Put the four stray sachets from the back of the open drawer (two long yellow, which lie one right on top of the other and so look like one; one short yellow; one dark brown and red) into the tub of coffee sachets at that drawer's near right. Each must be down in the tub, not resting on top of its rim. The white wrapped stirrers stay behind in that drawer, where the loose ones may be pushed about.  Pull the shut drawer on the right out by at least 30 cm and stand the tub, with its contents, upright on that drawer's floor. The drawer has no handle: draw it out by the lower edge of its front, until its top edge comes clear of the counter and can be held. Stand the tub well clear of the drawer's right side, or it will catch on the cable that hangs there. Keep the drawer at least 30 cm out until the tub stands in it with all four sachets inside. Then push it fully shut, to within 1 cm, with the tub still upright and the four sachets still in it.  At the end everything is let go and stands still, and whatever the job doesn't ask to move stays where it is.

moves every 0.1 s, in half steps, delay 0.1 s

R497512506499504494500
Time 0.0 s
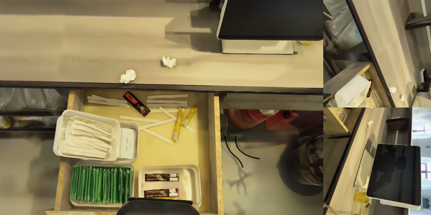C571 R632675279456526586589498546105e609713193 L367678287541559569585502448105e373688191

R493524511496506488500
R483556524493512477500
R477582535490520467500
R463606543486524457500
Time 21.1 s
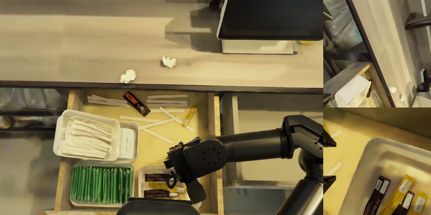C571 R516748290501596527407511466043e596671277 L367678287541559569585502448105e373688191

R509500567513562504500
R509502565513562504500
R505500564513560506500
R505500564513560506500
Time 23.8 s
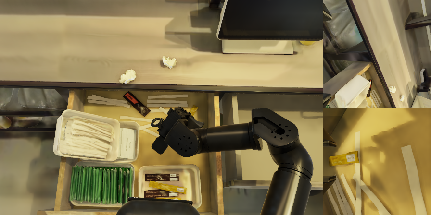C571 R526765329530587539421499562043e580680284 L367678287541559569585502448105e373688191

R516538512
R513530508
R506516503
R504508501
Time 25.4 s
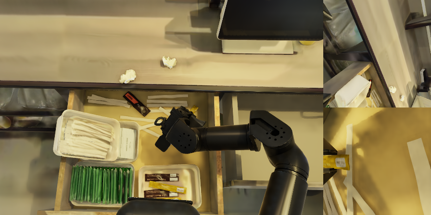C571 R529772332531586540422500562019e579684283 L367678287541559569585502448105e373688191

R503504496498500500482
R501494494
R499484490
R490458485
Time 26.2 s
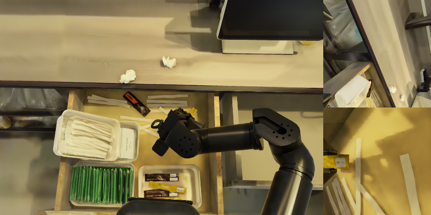C571 R526760325531587538420502560019e582678284 L367678287541559569585502448105e373688191

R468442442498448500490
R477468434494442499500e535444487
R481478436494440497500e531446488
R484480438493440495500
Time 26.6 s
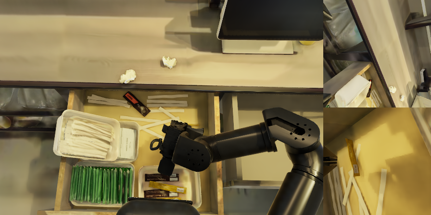C571 R519750313516589544404504528000e587668283 L367678287541559569585502448105e373688191

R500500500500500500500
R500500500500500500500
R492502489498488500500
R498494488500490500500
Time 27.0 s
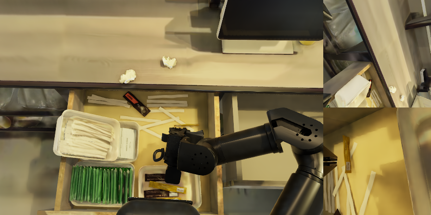C571 R517750308510590543401505513000e588665282 L367678287541559569585502448105e373688191

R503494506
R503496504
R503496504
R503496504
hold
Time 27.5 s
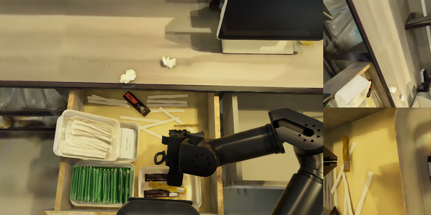C571 R517750307509590543401505511000e589664281 L367678287541559569585502448105e373688191

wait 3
R500502502498508500514
R501502506498514500506
R499504510499526504506
R502506514497538506500
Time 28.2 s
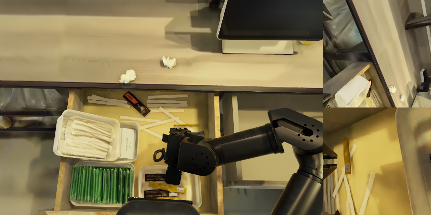C571 R518750309512590542402505519006e588665282 L367678287541559569585502448105e373688191

R502510516495548509507
R501510520495554509507
R501512520493558509511
R501510520493558509508
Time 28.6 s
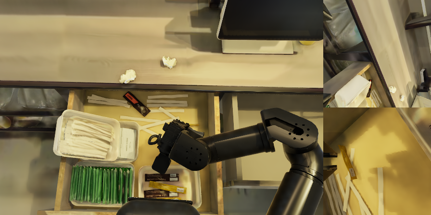C571 R520751313522592534415501552012e585671283 L367678287541559569585502448105e373688191

R501510520495558511511
R501510520495558511508e465516511
R501512520493558509511e463510511
R501506524495556509508
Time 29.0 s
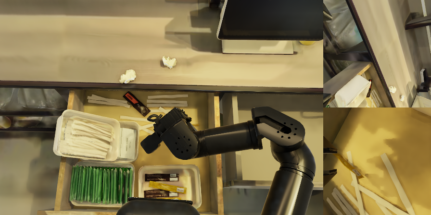C571 R522753316527594519444499583025e579676285 L367678287541559569585502448105e373688191

R501506522497552508509
R500508516497546506506
R497508510497532504505
R495506507497520504500
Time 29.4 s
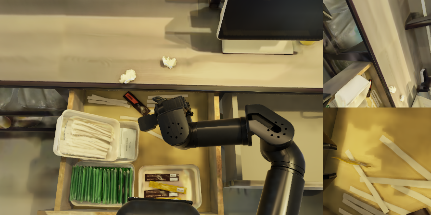C571 R523754321527596508476499597035e574679286 L367678287541559569585502448105e373688191

R496504503499510504500
R496502499e494492503
R496502499e494490503
R496496501
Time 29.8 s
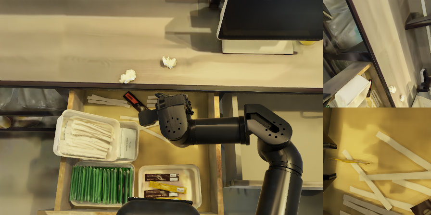C571 R523755321526596505483500598037e573680286 L367678287541559569585502448105e373688191

R496498501
hold
hold
hold
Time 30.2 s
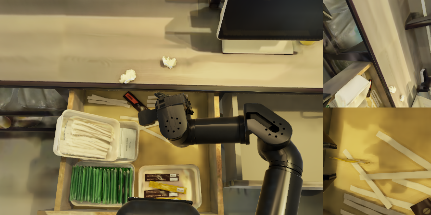C571 R522754321526596505482499598037e573679286 L367678287541559569585502448105e373688191

hold
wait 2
R502510500
R504520499
R509546495
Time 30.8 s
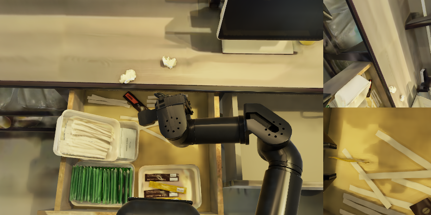C571 R522755322526596506482499598037e573679286 L367678287541559569585502448105e373688191

R513566494
R517566492
R517556494
R514542498
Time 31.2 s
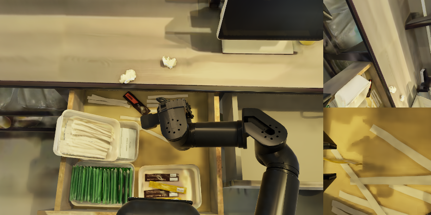C571 R524766321526596506481499598037e573686285 L367678287541559569585502448105e373688191

R512532498
R508516499
R506506499
hold
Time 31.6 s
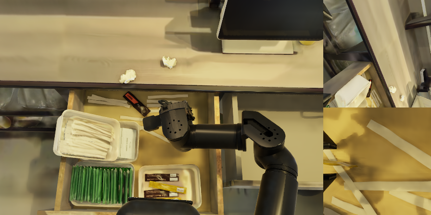C571 R525771321526596505482500598037e573690283 L367678287541559569585502448105e373688191

hold
R502502500500500500463
R502502500500500500463
R502500500500500500475
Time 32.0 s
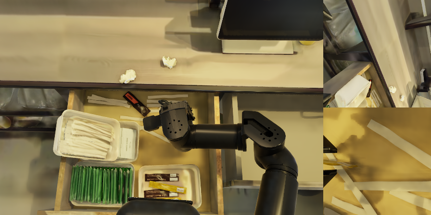C571 R526771321526596505482499598015e574690283 L367678287541559569585502448105e373688191

R502500500500500500495
hold
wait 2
R496488499
R496478499
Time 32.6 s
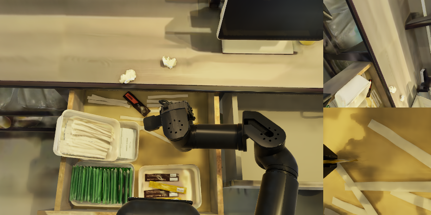C571 R526771321526596505482500598004e574689283 L367678287541559569585502448105e373688191

R490448501
R486424500
R479400493500488500497
R476390483500478500497
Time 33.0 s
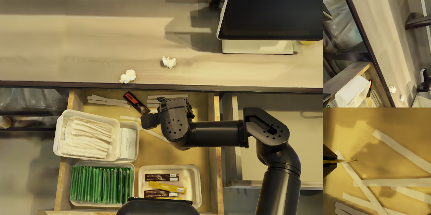C571 R523760320526597504481501598004e574683285 L367678287541559569585502448105e373688191

R479424466498458500497
R484460454496442501497
R488486441494436501497
R488490441494436501497e535460489
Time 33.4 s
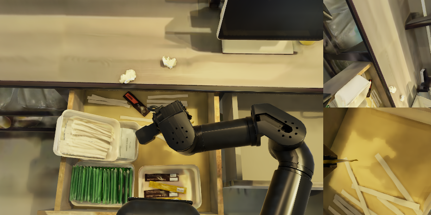C571 R519747312522597510450503587004e579672285 L367678287541559569585502448105e373688191

R490494439494436501497e531460490
R490492441494436501497
R492494441494436501497
R490494443494436501497
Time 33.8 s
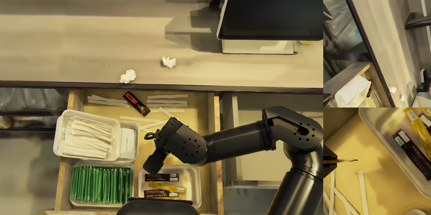C571 R515746299515598514416505554004e585666283 L367678287541559569585502448105e373688191

R490494443494436501497
R490496443494436501497
R490498441494436501497
R488498441494436501497
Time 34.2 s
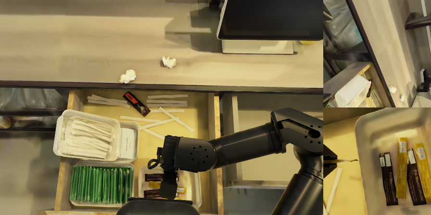C571 R512746287507599514401505510004e589662282 L367678287541559569585502448105e373688191

R488498443494436501497
R488500443494436501497
R488500441494436501497
R488500441496436501497
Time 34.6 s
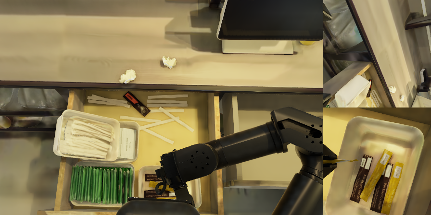C571 R509745275499599511407503464004e587659282 L367678287541559569585502448105e373688191

R489500447496442501497
R489500449496446499497
R491500467498462498497e467482510
R491498481498476500497
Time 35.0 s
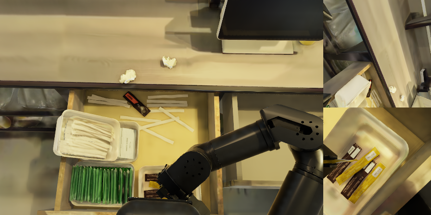C571 R507746264495600506428500430004e582656284 L367678287541559569585502448105e373688191

R497500494500488500497
hold
hold
hold
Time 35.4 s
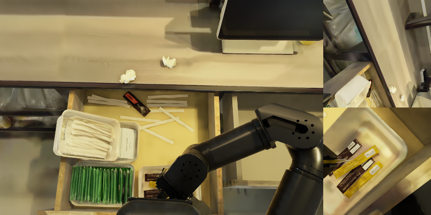C571 R506745262494600505434500425004e580655285 L367678287541559569585502448105e373688191

R500508502
R500518502
R502542500
R502562498
R503572496
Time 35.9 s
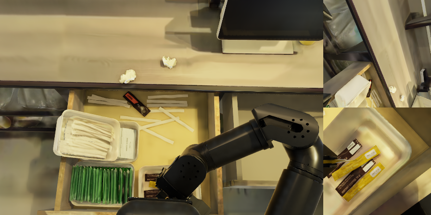C571 R506751263493600506434500425004e579658286 L367678287541559569585502448105e373688191

R503572494
R503554494
R503536494
R502518498498502500527
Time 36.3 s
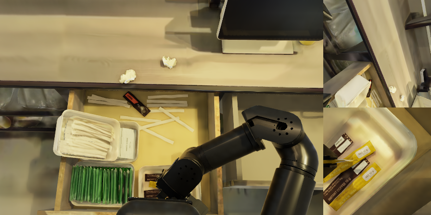C571 R506762263494600506434500425004e577665287 L367678287541559569585502448105e373688191

R502508498498502500527
R502502498500500500521
R502502500500500498506
hold
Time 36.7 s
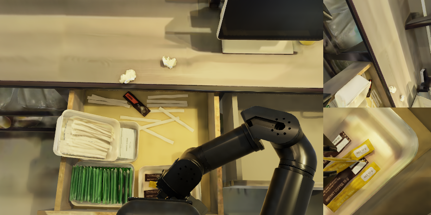C571 R506763263494600505434500425029e576666287 L367678287541559569585502448105e373688191

hold
hold
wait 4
R500486500
R500472500
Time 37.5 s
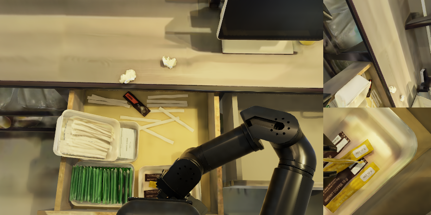C571 R507763262495600505434500425030e576666287 L367678287541559569585502448105e373688191

R494442515505500505500
R494422527507500509500
R486434560514500516510
R482458587521498523510
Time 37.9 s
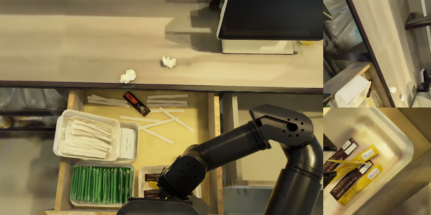C571 R506753265491599507434499425031e580660285 L367678287541559569585502448105e373688191

R479480614526500529517
R479490626529500532512
R480500634529500534514
R479506632527500535509
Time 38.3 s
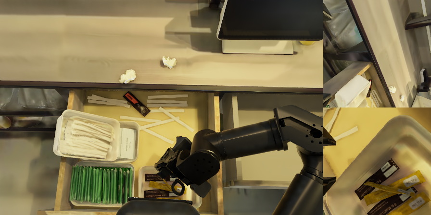C571 R501750288470592524437500423049e589659281 L367678287541559569585502448105e373688191

R481512632527502535506
R483516629527502535500
R489520614524502529500
R492522602522502525500
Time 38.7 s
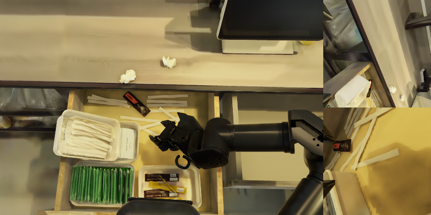C571 R496751314448575541438500422057e596666278 L367678287541559569585502448105e373688191

R493518570515502518500
R500514542508502511500
R498506516
R499502506
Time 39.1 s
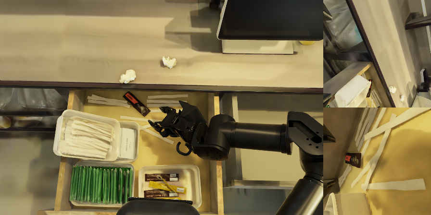C571 R494753327440564548437500422057e596672277 L367678287541559569585502448105e373688191

hold
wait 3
R493508505500502500500
R487516510498506498500
R471536522495512495500
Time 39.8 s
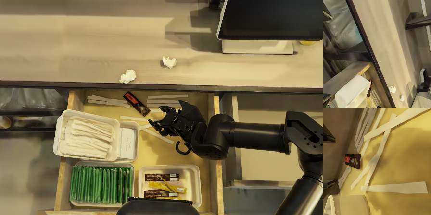C571 R494755328441564549436500423057e594674278 L367678287541559569585502448105e373688191

R456550534495516493500
R449558537496512497500
R451560539498506498500
R464548535
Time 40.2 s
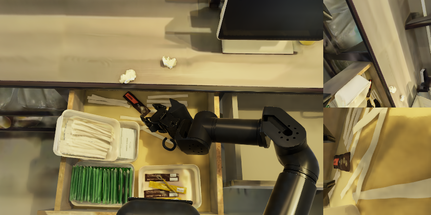C571 R486765335447567552430500429057e583679283 L367678287541559569585502448105e373688191

R473534526
R483522521
R484518514
R491510507
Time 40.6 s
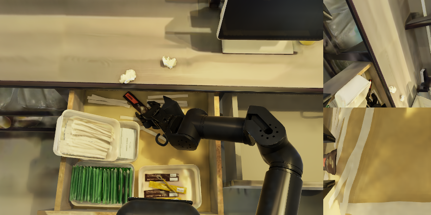C571 R481771340448568552429500429057e575684285 L367678287541559569585502448105e373688191

R496504503
R502504498
R502504498
R502504498
R502504498
R502504498
R502504498
R502504498
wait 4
R502502498500500500460
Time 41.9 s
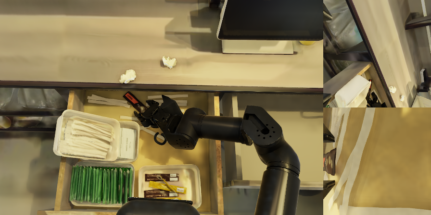C571 R480772340448567552429500429057e573685285 L367678287541559569585502448105e373688191

R502502498500500500460
R499506494498498500460
R499506492498498500466
R501506492498500498466
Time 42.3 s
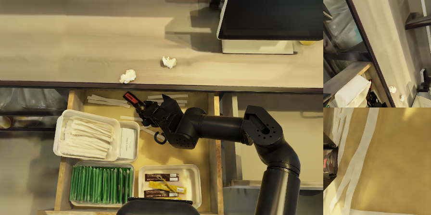C571 R480771341447567553429500429034e573685285 L367678287541559569585502448105e373688191

R501506492498500498466
R504498487
R510488483
R523462473
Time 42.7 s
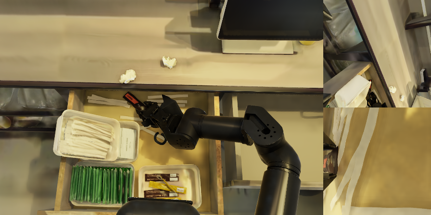C571 R480771340448567552429500429034e575684285 L367678287541559569585502448105e373688191

R532436471
R537408463502496500490
R539398448502490498490
R536398424499478490490
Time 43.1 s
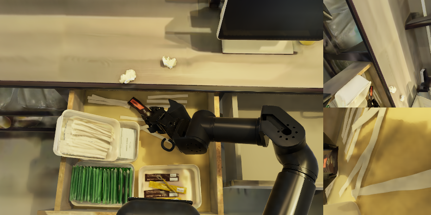C571 R487761331448570549431500428034e584676283 L367678287541559569585502448105e373688191

R534406405496470482490
R530414391495464478490
R529420387495462478490
R529432383495458476490
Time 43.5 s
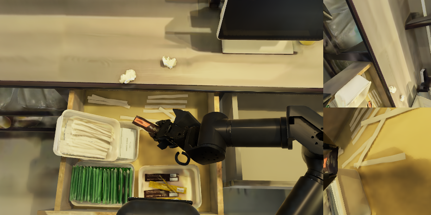C571 R495746309450580533448503414034e593660279 L367678287541559569585502448105e373688191

R530442381495458476490
R530458377495456475490
R532474375495456475490e473428496
R526484381495458476490e462436501
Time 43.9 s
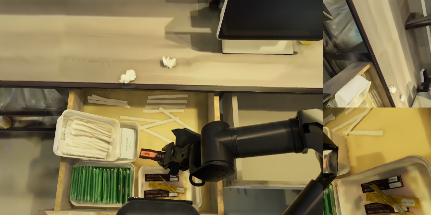C571 R502739282459590512477503403034e593646276 L367678287541559569585502448105e373688191

R529490389495460476490
R518492425496472484490
R508492455499482492490
R500494482502492498490
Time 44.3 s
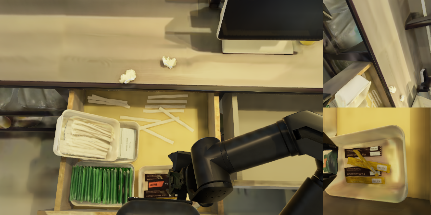C571 R508738263471596499499499400034e586638277 L367678287541559569585502448105e373688191

R497496494
R494496503
R494494503
R494494503
R494494503
R496496503
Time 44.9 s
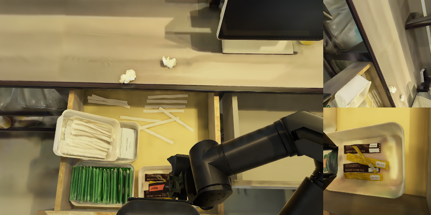C571 R508738261472596499502499400034e585637277 L367678287541559569585502448105e373688191

hold
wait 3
R500512500
R500524500
R503554496
